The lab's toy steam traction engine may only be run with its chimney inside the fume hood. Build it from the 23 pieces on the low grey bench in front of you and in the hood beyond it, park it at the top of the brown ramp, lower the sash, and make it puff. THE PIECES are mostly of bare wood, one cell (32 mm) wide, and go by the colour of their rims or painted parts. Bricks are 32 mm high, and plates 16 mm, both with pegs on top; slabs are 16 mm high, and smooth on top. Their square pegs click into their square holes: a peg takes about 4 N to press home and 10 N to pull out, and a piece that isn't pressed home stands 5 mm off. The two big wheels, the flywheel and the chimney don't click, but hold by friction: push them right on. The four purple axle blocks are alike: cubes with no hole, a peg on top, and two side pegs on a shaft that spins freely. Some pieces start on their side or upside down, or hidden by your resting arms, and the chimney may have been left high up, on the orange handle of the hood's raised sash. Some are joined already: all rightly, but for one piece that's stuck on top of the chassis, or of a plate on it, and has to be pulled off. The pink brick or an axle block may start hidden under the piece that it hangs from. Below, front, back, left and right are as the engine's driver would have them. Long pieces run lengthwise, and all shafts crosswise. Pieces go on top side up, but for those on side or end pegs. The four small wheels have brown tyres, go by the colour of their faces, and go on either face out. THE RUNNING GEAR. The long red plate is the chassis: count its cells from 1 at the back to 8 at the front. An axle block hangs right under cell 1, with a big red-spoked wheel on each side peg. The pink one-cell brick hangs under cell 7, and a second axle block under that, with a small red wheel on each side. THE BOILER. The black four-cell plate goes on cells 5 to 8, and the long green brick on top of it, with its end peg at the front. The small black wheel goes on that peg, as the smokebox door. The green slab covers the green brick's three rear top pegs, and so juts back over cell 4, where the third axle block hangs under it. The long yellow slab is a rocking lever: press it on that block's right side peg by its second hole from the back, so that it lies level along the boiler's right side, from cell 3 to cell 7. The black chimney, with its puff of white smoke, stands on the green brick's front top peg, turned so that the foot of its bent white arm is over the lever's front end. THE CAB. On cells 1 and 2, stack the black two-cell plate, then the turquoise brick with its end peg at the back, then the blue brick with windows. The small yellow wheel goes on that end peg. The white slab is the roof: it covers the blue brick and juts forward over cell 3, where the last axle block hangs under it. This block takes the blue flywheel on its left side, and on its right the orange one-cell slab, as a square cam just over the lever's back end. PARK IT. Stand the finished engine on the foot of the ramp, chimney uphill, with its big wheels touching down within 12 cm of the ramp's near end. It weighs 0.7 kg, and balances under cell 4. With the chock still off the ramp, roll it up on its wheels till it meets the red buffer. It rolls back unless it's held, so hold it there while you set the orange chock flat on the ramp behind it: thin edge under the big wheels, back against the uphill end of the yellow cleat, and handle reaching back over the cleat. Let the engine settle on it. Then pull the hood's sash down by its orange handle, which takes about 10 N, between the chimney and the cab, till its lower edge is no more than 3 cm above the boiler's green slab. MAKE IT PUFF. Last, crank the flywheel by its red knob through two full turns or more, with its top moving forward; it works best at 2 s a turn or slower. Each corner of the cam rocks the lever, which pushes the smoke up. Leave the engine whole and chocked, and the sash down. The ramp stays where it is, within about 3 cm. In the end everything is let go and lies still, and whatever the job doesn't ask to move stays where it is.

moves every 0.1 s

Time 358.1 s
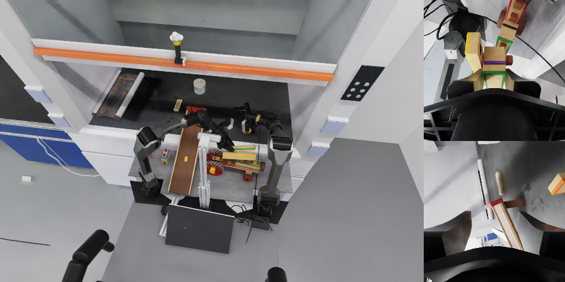C554 R535744472420527554516596476053 L528739407568565466512536593031

L490504496522509507490
L488502501523507506490
L488496504523506505490
L488492507524505503490
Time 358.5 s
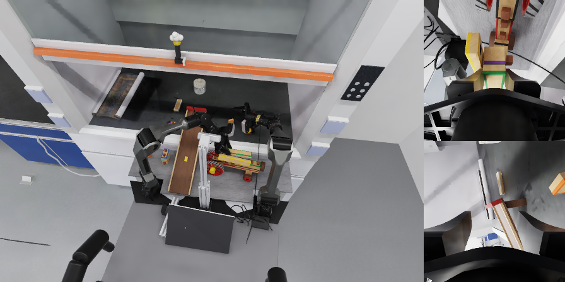C554 R535744472420526554516596476053 L524743406557578475519517597031

L499494505518503501490
L509497503511501499490
L514497502506499497490
L514499502505499496490
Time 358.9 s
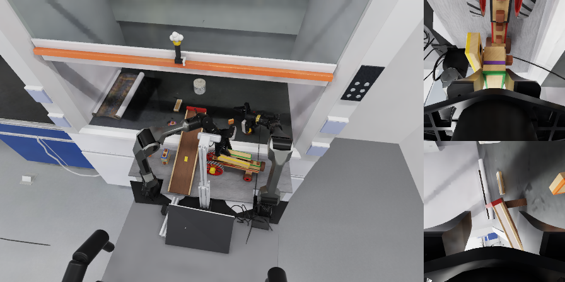C554 R535744472420526554516596476053 L525745405554582480522509597031

L512500503504499497490
L511500504504499497490
L509499504504499497490
L508499504504498496490
